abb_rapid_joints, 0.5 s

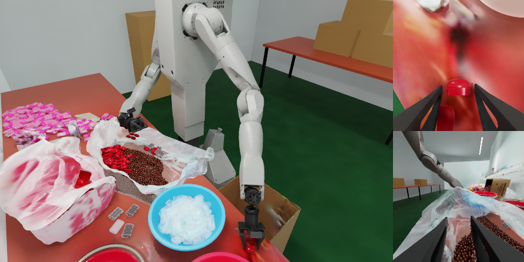R joints -8 -20 43 72 -34 29 78, 354 84 212, -28 94 20, 96 28 3, 40. L joints -16 41 17 -42 60 19 -1, 240 880 17, 34 46 -82, 81 -58 1, 55. Torso joints -100. Base. Camera 722 1207 967, -45 -69 -56, -84 55 0
T_ROB_R: MoveAbsJ [-8.0,-20.3,43.5,72.3,-33.7,29.3,77.8], vmax, fine, tool0;
T_ROB_R: g_MoveTo 39.7;
T_ROB_L: MoveAbsJ [-15.7,41.4,17.4,-42.0,59.9,19.5,-1.4], vmax, fine, tool0;
T_ROB_L: g_MoveTo 55.2;
Set_torso [-100.0];
Set_base [0.0,0.0,0.0];

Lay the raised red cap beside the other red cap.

T_ROB_R: g_MoveTo 41.2;
T_ROB_L: MoveAbsJ [-25.9,41.4,25.4,-57.5,63.7,25.1,-7.8], vmax, fine, tool0;
T_ROB_L: g_MoveTo 55.4;
